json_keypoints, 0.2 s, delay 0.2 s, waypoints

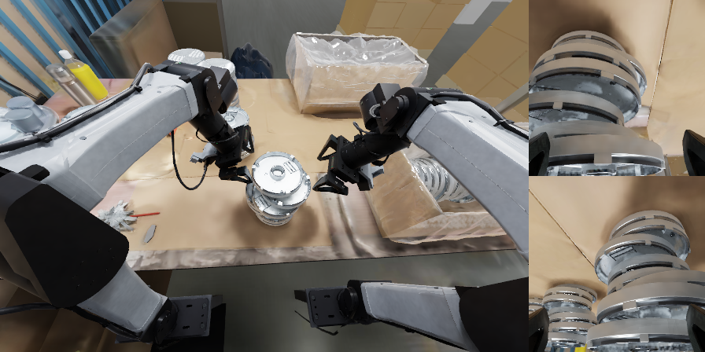R 299 -172 174, 17 44 -88, -94 33 -2, 98. L 331 18 172, -3 -46 -89, 100 -9 1, 98. Camera 52 2 548, 54 -5 -84, -6 -100 3
{"right": {"points": [278.1, -224.4, 279.4, 354.6, -191.5, 174.7, 243.2, -152.1, 172.3]}, "left": {"points": [334.7, 73.4, 278.0, 390.0, 12.7, 172.4, 272.2, 23.2, 171.0]}}

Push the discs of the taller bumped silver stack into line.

{"right": {"points": [276.8, -219.7, 272.2, 348.6, -191.3, 163.0, 237.3, -151.7, 164.0]}, "left": {"points": [330.2, 68.2, 270.7, 384.0, 13.2, 161.3, 266.2, 23.4, 162.1]}}
